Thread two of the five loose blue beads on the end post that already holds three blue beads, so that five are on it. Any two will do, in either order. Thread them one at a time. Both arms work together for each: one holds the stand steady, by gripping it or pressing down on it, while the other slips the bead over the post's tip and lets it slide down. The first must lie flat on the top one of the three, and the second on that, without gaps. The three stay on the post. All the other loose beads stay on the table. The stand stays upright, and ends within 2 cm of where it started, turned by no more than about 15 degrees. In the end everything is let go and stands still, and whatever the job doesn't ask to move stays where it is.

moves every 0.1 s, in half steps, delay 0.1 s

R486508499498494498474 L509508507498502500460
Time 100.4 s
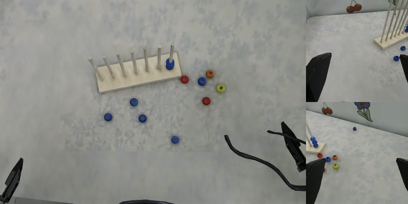C580 R568664271464527589593503537082e558675203 L430667254536526590593499463082e446677192

R472518496496488494474 L519514516498504502460
R437536491489474487486 L543532534494508504460
R409550488486462481500e501492462 L562544549493512507460e514504497
R386558486484454477500e505488463 L577554558489514509464e510504501
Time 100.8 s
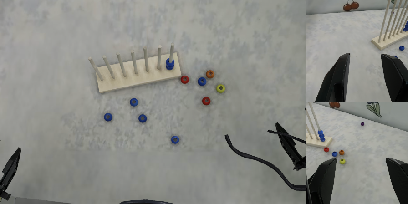C580 R559670270455536582588500548056e557675201 L436672260538529588592498461020e447679193

R374558487484450479500 L585556561489516509480
R370556487484448479500 L588556565491516509500
R376564482482448475500 L586558563491516509500
R378568480482448475500 L586560563489516509500
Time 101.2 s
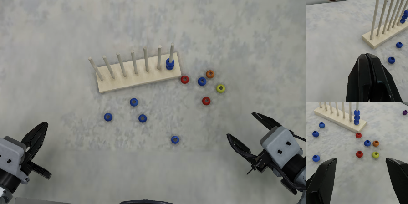C580 R537681267438550560569497573056e559674199 L450682271545536582588499452000e449680197

R380572482482450475500 L584562563489516507500
R392574481482454477500 L579560559489516507500
R404578480480458480500 L573558554489514509500
R428572482482466481500 L558548545491512509500
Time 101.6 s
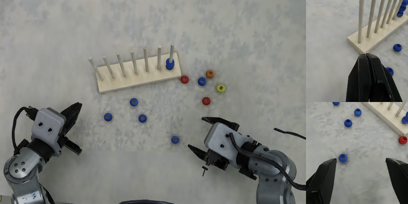C580 R517693265431564535544498590056e560674206 L464693282550543575584498445000e450683204

R449566486487472483500 L547540538493510507500
R473550490491480489500 L530526528496508504500
R488536495495486492500 L520516518498506504500
R494516501498494496500 L511504511
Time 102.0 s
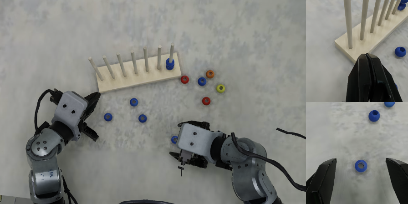C580 R510703263432571520531503595056e559674212 L470699286552548571581497442000e451684210

R498504504 L507496507
R501498506 L504494506
R500496504 L502494504
R500496504 L502492504
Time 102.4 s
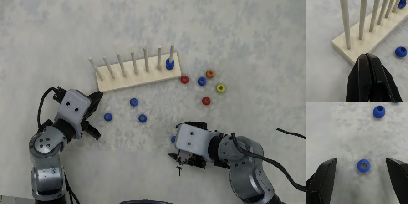C580 R510704263433572519530503595056e559674213 L470699287552548570581497441000e451684211

R500496504 L502492504
R498496504 L502492504
R498496504 L502494504
L500494502
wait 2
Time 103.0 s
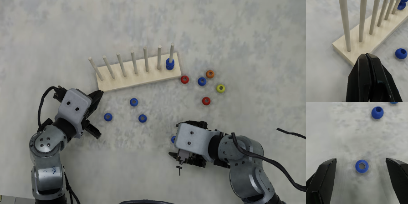C580 R510703263433572519530502595056e559674213 L471699287553548570581499441000e451684211

hold
hold
R500512502500500500482
R500524502500500500482
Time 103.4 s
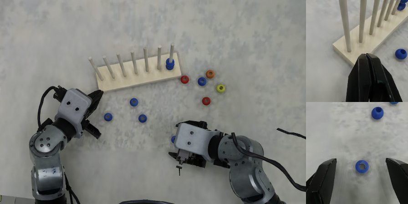C580 R510703263433571520530502595048e559674213 L471698287553548570581499441000e451684211

R502532502500500500491
R502534500
R500528498
R500522496
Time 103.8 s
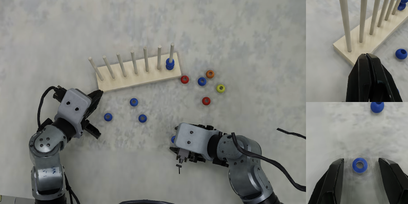C580 R510708264433571520530502595039e558675212 L471698287552548571581499441000e451684211

R500512496500498500470
R500508496498500500470
R501508494496500500483
R501508494496500500491
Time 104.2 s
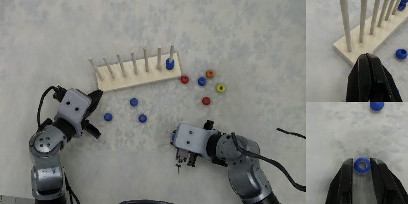C580 R510709264433571521530500595019e558675212 L471698287552548571581499441000e451684211

R501506494496500500491
R501506494496500498491
R503506494
R501506494
R501506494
R501506494
R502504496
R502504496
R502504496
R502504496
R504490498 L505502508
R504476502 L509504513
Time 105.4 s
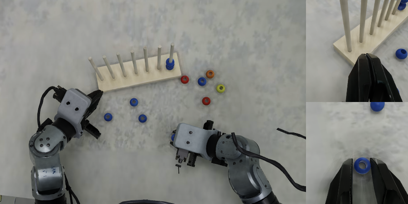C580 R510709264433571520530501595019e558675213 L471698288552548571581499441000e451684212

R510442523 L516512521
R514408551 L518516523
R520392569 L520520522
R520394573502498504490 L518522519
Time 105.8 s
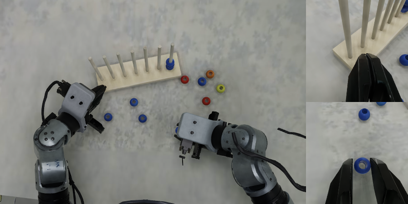C580 R513697271434572519529501596019e560671222 L473700291552548571581499441000e452684214

R521396579 L513526513
R523402580 L509526509
R521404585e509416584 L508522505
R519404587498500502490e505404578 L508520503
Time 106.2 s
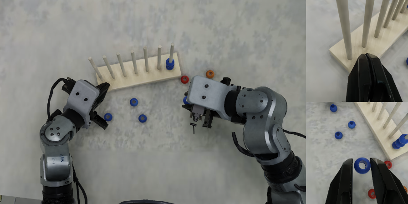C580 R516679285433572519528500596019e560661237 L474705293552548570581499441000e453684215

R509414582 L508516501
R499422578 L506516501
R492440567 L506516499
R485452556 L504518498
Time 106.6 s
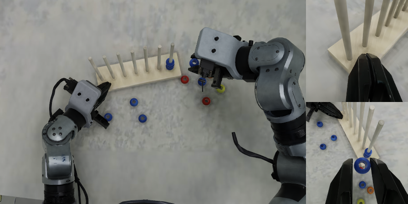C580 R516665299432571517527503596019e558647249 L474706294553546571580501441000e454684215

R483470538e480452524 L504520496
R486480525e491462513 L504520496494498499500
R487486511 L503518494494498499500
R491484507506498501490 L501520494492498499500
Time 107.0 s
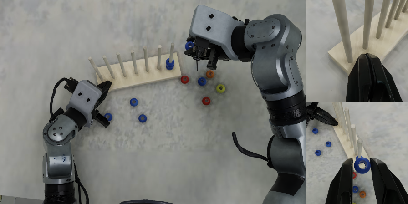C580 R514664303433573516528505596019e554641253 L474706294553545572580502440000e454684215

R493480507508496501490 L501518492492500499500
R493476507508496503490 L501520492492500499500
R495476508508498503490 L501518492492500499500
R495476508508498503490 L501518492492498499500
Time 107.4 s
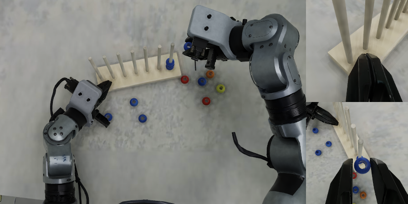C580 R514664303433573516527504596019e554641253 L474706294553545572580502440000e454684215

R497482506506500501490 L501518492492498499500
R498488504 L501518492492498499500
R500494502 L501518492492498499500
R500496500 L501518492492498499500
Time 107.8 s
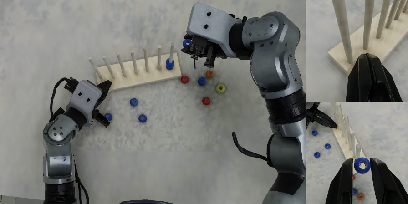C580 R513662304433572517527502596019e554640253 L474706294553545572580502440000e454684215

L501518492492498499500
L501518492492498499500
L501518492492498499500
L501518492492498499500
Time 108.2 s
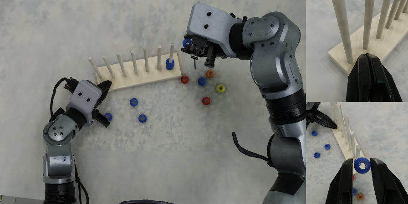C580 R513661304433572518527501596019e553640253 L474706294553545572580502440000e454684215

R486498503 L501518492492498499500
R474498504 L501518492492498499500
R468504505 L501520492492498499500
R470512503 L501518492492498499500
R480514502 L501518492492498499500
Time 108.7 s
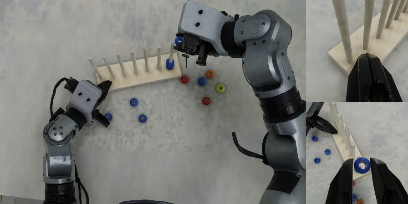C580 R508661305432571518527502596019e552640254 L474706294553545572580502440000e454684215

R488514501 L501520492492498499500
R494510501e502492500 L501518492492498499500
R496510500e504492500 L501518492492498499500
R496508496 L501518492492500499500
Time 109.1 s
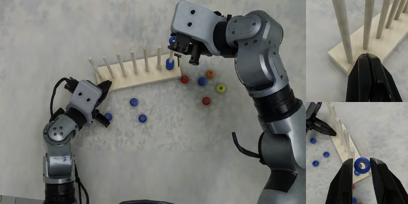C580 R507662305433572519528501596019e551639254 L474706294553545572580502440000e454684215

R498508498 L501518492492500499500
R500504498 L501518492492498499500
R500504500 L501518492492498499500
L501518492492498499500
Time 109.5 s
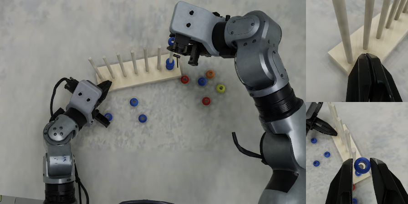C580 R506662305433572518527501596019e551639254 L474706294553545572580502440000e454684215

L501518492492500499500
L501518492492498499500
L501518492492498499500
R498502498 L501518492492498499500
R498504498 L501520492490500499500
R498506498 L501518492492500499500
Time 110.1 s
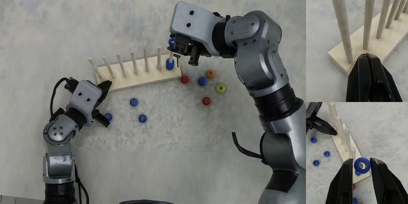C580 R506663305433572518527501596019e551639254 L474706294553545572580502440000e454684215

R500508498 L501518492492498499500
R500508498 L501518492492498499500
R500508498 L501518492492498499500
R500510500 L501518490492498499500
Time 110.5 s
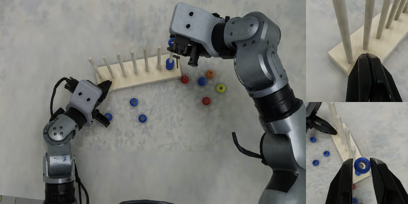C580 R507664305433572518528501596019e551640254 L474706294553545572580502440000e454684215

R500510498 L501518490492498499500
R500512500 L501518492492500499500
R500516500 L501518492492500499500
R500510500e506498497 L501518492492500499500
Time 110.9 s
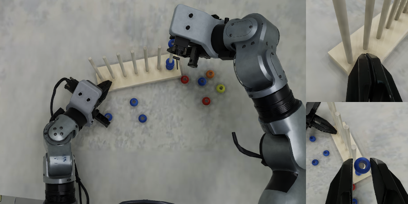C580 R506665305433572518527501596019e551640254 L474706294553545572580502441000e454684215

R500508500e506494497 L501516492492498499500
R500504498 L501516492492498499500
L501516492492500499500
L501518492492500499500
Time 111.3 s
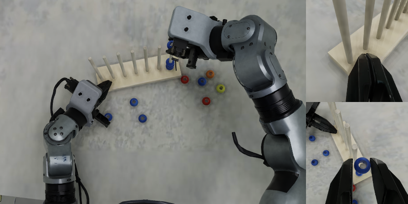C580 R506667305433572518527502596019e552640254 L474706294553545572581502441000e454684215

L501518492492500499500
L499516492492498499500
L501516492492500499500
R502500500500500500514 L501516492492500499500
R502500500500500500514 L501518492492500499500
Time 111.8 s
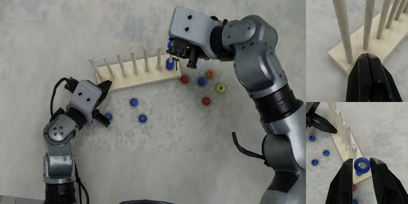C580 R506666305433572518527502596021e552640254 L474706294553545572581501441000e454684215

R500500500500500500510 L501518492492500499500
L501516492492500499500
L501516492492498499500
L499516492492498501500
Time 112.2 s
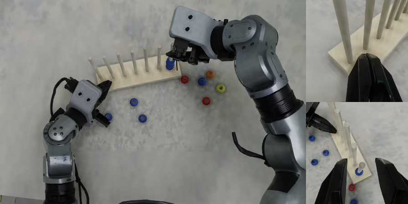C580 R507666305433572518527501596031e552640254 L474706294553545572581501441000e454684215

L499518492492498501500
R502484498 L501518492492500499500
R506468496500502500500 L499518492492500499500
R495454462500506500525 L499518492492500499500
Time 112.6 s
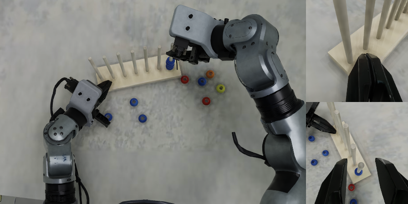C580 R507664305433572519528501596031e553639253 L474706294553545572581501441000e454684215

R480448429498510502525 L501516492494500501500
R458492407500510502513 L501516492494500501500
R447544400498512502500 L499516492494498501500
R450584410500512500500 L499518492492498499500
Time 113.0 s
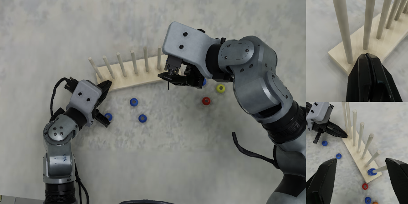C580 R501664291434572521534503594056e555644251 L474706294553545572581501441000e454684215

R458592427504514500500 L499518492492500499500
R470604448506514499500 L501518492492500499500
R475614460506516499500 L501516492492500501500
R482614477506514497500 L499516492492498501500
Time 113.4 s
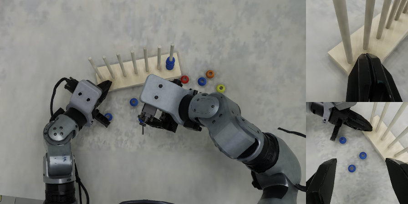C580 R494684278436572525541504591056e552661243 L474706294553544572581501441000e454684215

R483610483506510499500 L499516492492498501500
R489594493506508499500 L499518492492498499500
R492580495504506500500 L499518492492500499500
R492552497 L499518492492500499500
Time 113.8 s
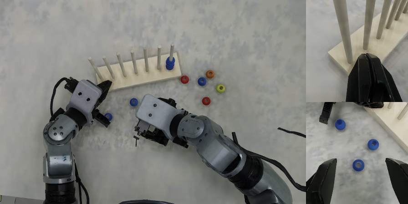C580 R493701276438572531547503588056e552670234 L474706294553545572581501441000e454684215

R494536497 L501516492494500501500
R494520495 L501516492494500501500
R496512494 L499516492494500501500
R495506492 L499518492492498499500
